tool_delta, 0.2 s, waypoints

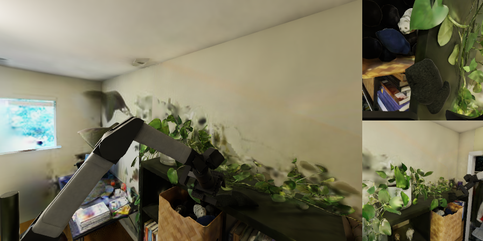R 183 342 583, 36 73 57, 41 -68 61, 74. Camera 417, 0 6 100, 100 -4 0

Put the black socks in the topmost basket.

R470498523495504498499
